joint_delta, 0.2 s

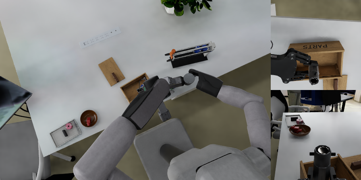R joints 39 37 -67 -74 46 -14 39, 460 36 140, 21 96 -18, 98 -21 4, 25. L joints -126 19 125 -97 -8 -16 -62, 450 48 267, 29 2 -96, -8 100 0, 37. Camera 283 172 1120, 20 -9 -98, -41 -91 0

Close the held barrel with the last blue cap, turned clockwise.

R500500500500500500500487 L503488511506503499516487
